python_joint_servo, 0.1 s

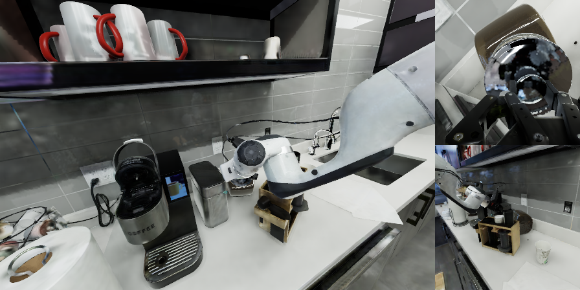R joints 42 14 -15 -111 -66 145 -53, 673 264 185, 72 -25 -65, -59 -71 -38, 42. Camera 147 519 550, 90 -26 -34, -31 -94 -11
arm.servo_j([0.729, 0.253, -0.255, -1.935, -1.150, 2.527, -0.921])
arm.gripper.move(0.042)

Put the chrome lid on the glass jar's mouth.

arm.servo_j([0.705, 0.291, -0.261, -1.910, -1.150, 2.569, -0.925])
arm.gripper.move(0.002)
